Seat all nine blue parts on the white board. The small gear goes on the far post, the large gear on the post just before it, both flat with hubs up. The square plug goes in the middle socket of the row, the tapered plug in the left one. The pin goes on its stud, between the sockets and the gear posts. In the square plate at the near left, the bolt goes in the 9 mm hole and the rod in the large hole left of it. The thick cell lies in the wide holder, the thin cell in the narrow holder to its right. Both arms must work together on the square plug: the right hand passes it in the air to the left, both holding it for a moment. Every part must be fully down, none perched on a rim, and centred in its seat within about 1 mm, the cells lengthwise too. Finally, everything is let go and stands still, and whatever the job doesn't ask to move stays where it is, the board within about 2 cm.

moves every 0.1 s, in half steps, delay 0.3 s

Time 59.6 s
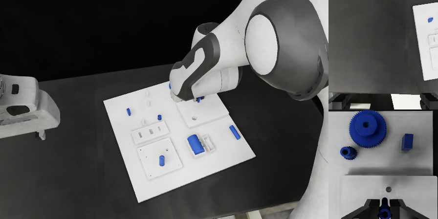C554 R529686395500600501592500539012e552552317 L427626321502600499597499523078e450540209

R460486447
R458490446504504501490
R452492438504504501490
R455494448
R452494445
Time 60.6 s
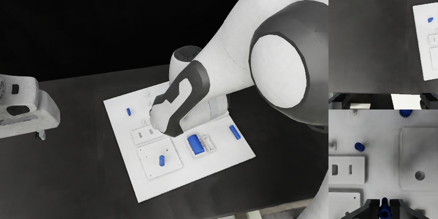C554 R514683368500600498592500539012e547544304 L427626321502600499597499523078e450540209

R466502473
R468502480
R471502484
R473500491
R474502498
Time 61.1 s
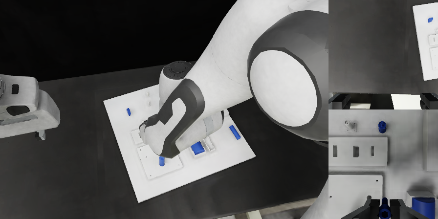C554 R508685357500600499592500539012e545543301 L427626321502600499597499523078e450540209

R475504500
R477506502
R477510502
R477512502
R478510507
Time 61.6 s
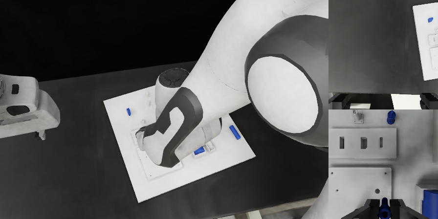C554 R506686353500600499592500539012e544543300 L427626321502600499597499523078e450540209

R479508511
R480508515
R482508516
R482508516
R482508516
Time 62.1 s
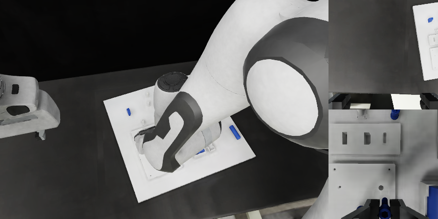C554 R505686351500600499592500539012e544543299 L427626321502600499597499523078e450540209

R482508516
R482508516
R483508516
R486508515
R488506514
R491504510
R492502508
R494502509
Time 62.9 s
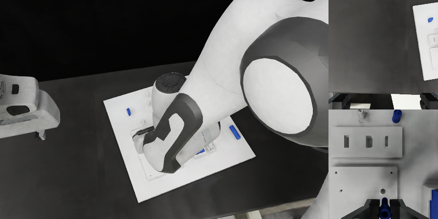C554 R504687352500600501592500538012e543543300 L427626321502600499597499523078e450540209

R494502509
R494502509
R494502509
R494502509
R494502507
R497502505
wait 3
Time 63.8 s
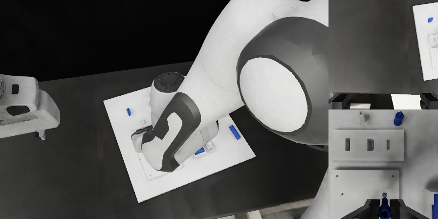C554 R503687353500600501592500538012e543544301 L427626321502600499597499523078e450540209

hold
hold
hold
hold
hold
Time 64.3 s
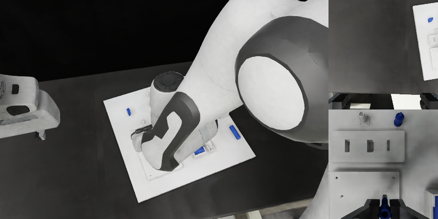C554 R503687353500600501592500538012e543544302 L427626321502600499597499523078e450540209

R500506498
R500512498
R500514498
R500520500
R497522503
R497522505
R497518505
R497512505
R499508506
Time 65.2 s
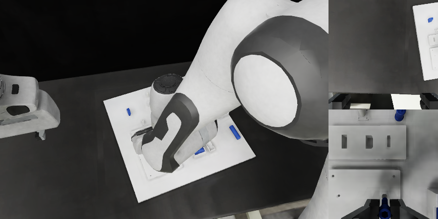C554 R503690352500600500592500539012e542545303 L427626321502600499597499523078e450540209

R499506506
R499506504
R499506504
R499506504
R499506504
R499506504
R499506504
R501506502
hold
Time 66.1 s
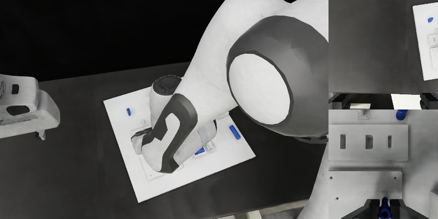C554 R503691353500600500592500539012e541546304 L427626321502600499597499523078e450540209

hold
hold
hold
hold
hold
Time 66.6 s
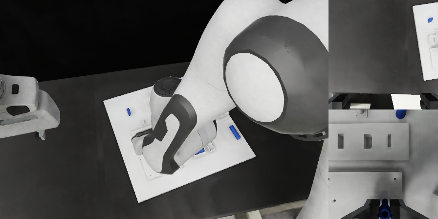C554 R503692353500600500592500538012e541547305 L427626321502600499597499523078e450540209

hold
hold
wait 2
R500502500
R500508498
R500508498
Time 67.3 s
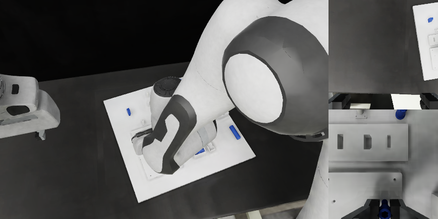C554 R503692353500600501592500538012e540547305 L427626321502600499597499523078e450540209

R500508498
R500508498
R500506498
R500506498
R500504498
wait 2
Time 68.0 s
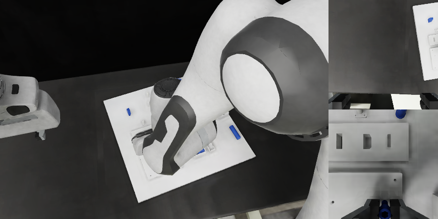C554 R503692353500600501592500538012e540547305 L427626321502600499597499523078e450540209

hold
hold
R500502498500500500514
R500502498500500500511
R500502498500500500510
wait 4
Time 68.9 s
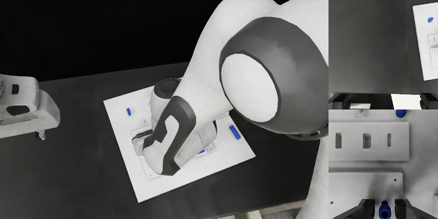C554 R503693353500600501592500538022e540547305 L427626321502600499597499523078e450540209

hold
R500484500
R500470500
R494456507
R488442514
R469442531498498500500
R453446546496496499500
R448456549494494499500
R443470556494494499500
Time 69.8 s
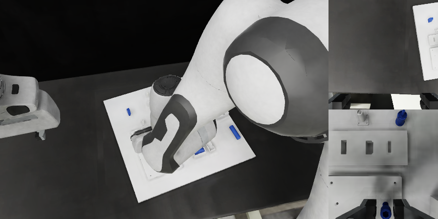C554 R502690355499600502592500538020e541546304 L427626321502600499597499523078e450540209

R440480559494494499500
R434490566494494499500
R443500554492494498500
R441506555492492498505
R435508560492492498505
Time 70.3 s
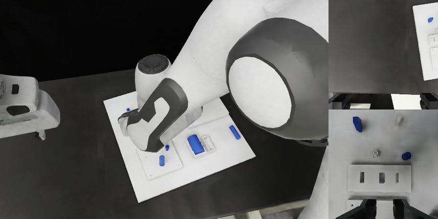C554 R493682365499600504592499540020e540546304 L427626321502600499597499523078e450540209

R432508565492492498500
R440506557492492498500
R444510552492492498500
R451512545492492500500
R457510539494492500500
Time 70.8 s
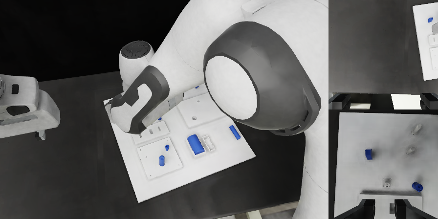C554 R482682376499600503591499541023e536551309 L427626321502600499597499523078e450540209

R463508534494492500500
R466506527494494499500
R472502522494494499500
R477502517494494499500
R480504514494494499500
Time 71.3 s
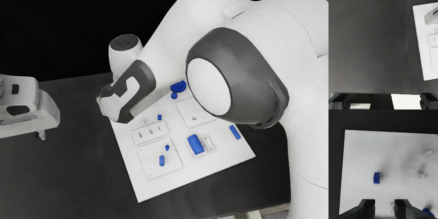C554 R475685384499600503590499543023e532557314 L427626321502600499597499523078e450540209

R484506513494494499500
R484508513494494499500
R484506513494494499500
R487502509494494499500
R490498506494494499500
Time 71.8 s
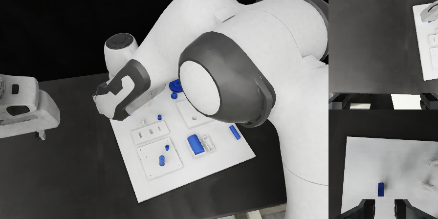C554 R472686386499600503590499544023e530560317 L427626321502600499597499523078e450540209

R493494502494494499500
R494492500494494499500
R494490500494496499500
R494490500494496499500
R496492501494496499500
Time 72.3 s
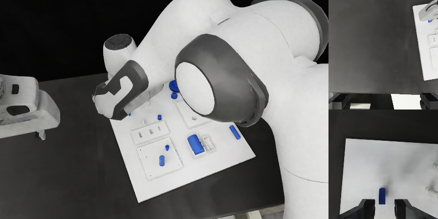C554 R471688388499600503590499544023e529562318 L427626321502600499597499523078e450540209

R496492501494496499500
R496492501494496499500
R496492501494496499500
R496492501494496499500
R496492501494496499500
R494494500496496501500
R496496499
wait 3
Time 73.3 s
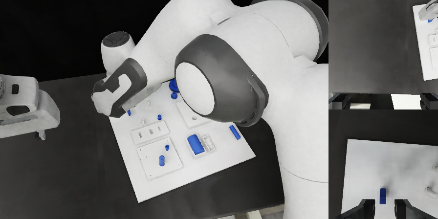C554 R471687388501600501589499546023e529562318 L427626321502600499597499523078e450540209

hold
R500510498
R499518498498504501500
R497524497
R496520499
R494518500
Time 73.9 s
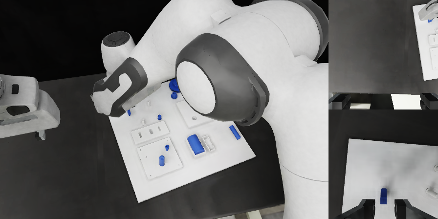C554 R471688388500600501589499546023e529562318 L427626321502600499597499523078e450540209

R493518502501506502500
R493518502501508502500
R493520502501508502500
R493518504503508503500
R493514504503508503500
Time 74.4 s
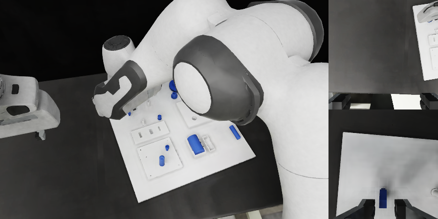C554 R471691387501600499589499546023e529564320 L427626321502600499597499523078e450540209

R493508504503506503500
R493504504505506503500
R493502504505506505500
R493500504505506503500
R493502504503506503500
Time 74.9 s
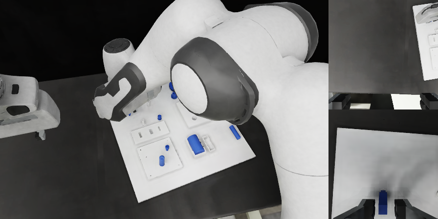C554 R471694387502600498589499545023e528566321 L427626321502600499597499523078e450540209

R493502502503506503500
R493502502503506503500
R495502503503506503500
R495502503503506503500
R495502503503506503500
R495502503503506503500
R495502503503506503500
R495502503503504503500
R496502501
hold
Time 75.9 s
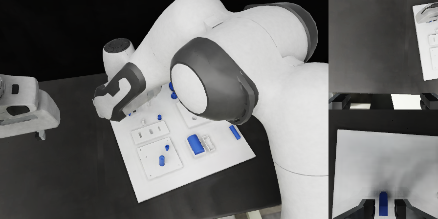C554 R471693387501600499589500545023e528566321 L427626321502600499597499523078e450540209

hold
hold
R500500500502502500477
R500500498502502500477
R502500499500500500491
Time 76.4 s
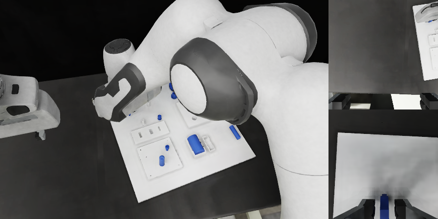C554 R470694388500600500590500544023e528566321 L427626321502600499597499523078e450540209

R502500499500500498492
R504500499500500498492
R504500499
R504500499
R504500499
R504500499
R504500499
hold
R502500499
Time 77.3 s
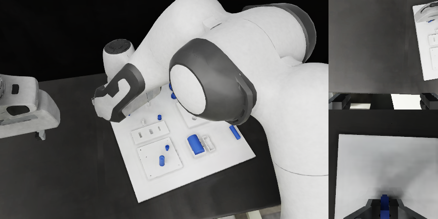C554 R470694388499600500590501543009e528566321 L427626321502600499597499523078e450540209

R504500499
R504500499
R502500499
R502500499
R502500499
R504500499
R505488497
R505476497
R514466477
R523454458500504500492
R536452431
R542454414500506500492
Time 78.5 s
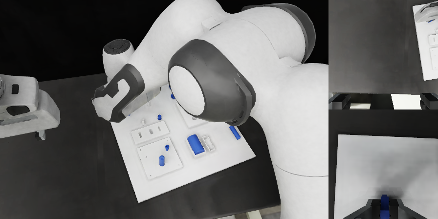C554 R470694388500600501590500543009e528565320 L427626321502600499597499523078e450540209

R545460410
R537468429
R534474438
R530480448501502502492
R527484451
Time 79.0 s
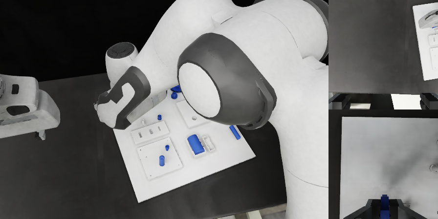C554 R475689379500600500591500540009e530559315 L427626321502600499597499523078e450540209

R524486454
R520486460500502502492
R515484467
R511488472
R511492474
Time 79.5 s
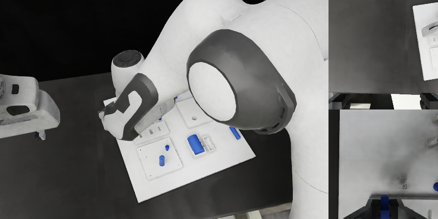C554 R479689371500600500592500539009e532555311 L427626321502600499597499523078e450540209

R509496473502502500492
R509496473
R507494479
R504490484
R505486489
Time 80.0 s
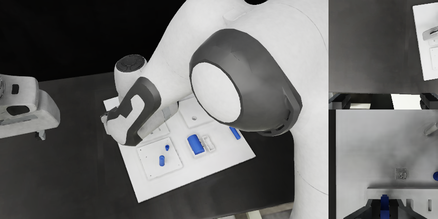C554 R481690368500600500593500538009e533554310 L427626321502600499597499523078e450540209

R504486491
R504486491
R504486491
R502486490
R502486490
R502488490
R502488492
R502490492
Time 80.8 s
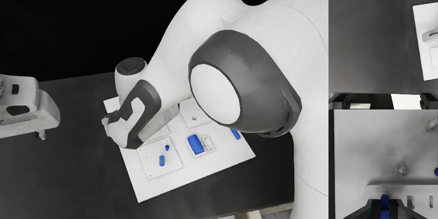C554 R481690367500600500593500537009e532553310 L427626321502600499597499523078e450540209

R502492492
R502492492
R502492492
R502492492
R501492494
R501492494
R501494496
R501496496
hold
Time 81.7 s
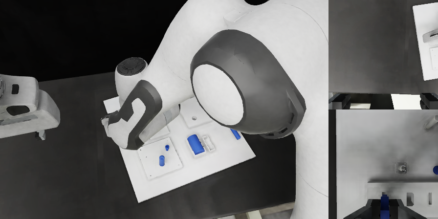C554 R481689366500600500593500538009e533553309 L427626321502600499597499523078e450540209

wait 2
R498504500
R498510500
R498514500
R500520502
R499524504
R497528503
R497526505
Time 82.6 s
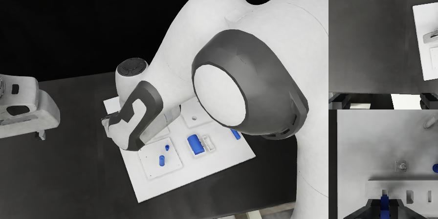C554 R482689365500600500593500538009e533552309 L427626321502600499597499523078e450540209

R497522505
R499518506
R499516506
R499516506
R499516506
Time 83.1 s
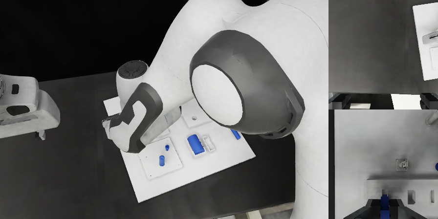C554 R482691365500600500593500537009e532553309 L427626321502600499597499523078e450540209

R499516506
R499516506
R499514506
R497510505
R496506507
R497506505
R496506507
R497506505
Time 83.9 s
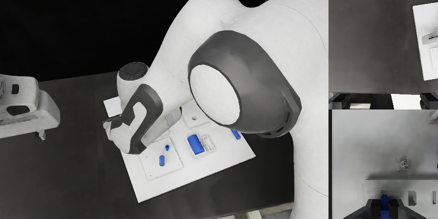C554 R482692365500600500593500538009e532554310 L427626321502600499597499523078e450540209

R497506505
R496506507
R497506505
R497506505
R497506505
R497506505
R496500507
R497494505
R497486505
R497480503
R498480501
R500482500
R500482498
R502484499
